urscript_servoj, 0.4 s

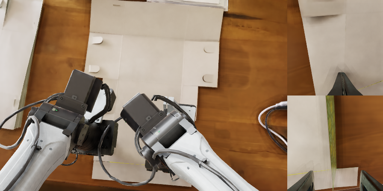R joints 45 102 65 -61 2 48, 200 -43 37, -7 -12 -99, -6 -99 13, 54. L joints -17 92 46 -41 19 -15, 228 101 17, -4 -33 -94, -5 -94 33, 0. Camera 153 21 951, 19 1 -98, 5 -100 0
servoj([0.7786, 1.7776, 1.1323, -1.0580, 0.0399, 0.8442]) # right
rq_move(116) # right
servoj([-0.3017, 1.5979, 0.8053, -0.7178, 0.3301, -0.2568]) # left
rq_move(255) # left

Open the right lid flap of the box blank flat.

servoj([0.7892, 1.7889, 1.1218, -0.9704, 0.0360, 0.8729]) # right
rq_move(115) # right
servoj([-0.3002, 1.6166, 0.7902, -0.6650, 0.3700, -0.2482]) # left
